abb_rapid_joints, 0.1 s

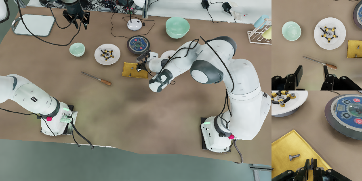R joints 57 44 -3 -123 5 207 2, 427 14 21, 43 48 -77, 74 -67 0, 12. L joints -28 -18 4 -125 2 106 -26, 422 352 384, 0 0 -100, 2 -100 0, 46. Camera -230 -12 1044, 40 3 -92, 9 -100 1
T_ROB_R: MoveAbsJ [56.6,43.9,-3.4,-123.2,5.2,206.9,2.2], vmax, fine, tool0;
T_ROB_R: g_MoveTo 12.2;
T_ROB_L: MoveAbsJ [-28.0,-18.4,3.6,-125.0,1.9,106.3,-25.6], vmax, fine, tool0;
T_ROB_L: g_MoveTo 46.1;

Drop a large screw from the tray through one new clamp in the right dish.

T_ROB_R: MoveAbsJ [55.5,43.6,-2.6,-123.3,4.5,206.3,1.6], vmax, fine, tool0;
T_ROB_R: g_MoveTo 0.0;
T_ROB_L: g_MoveTo 45.4;
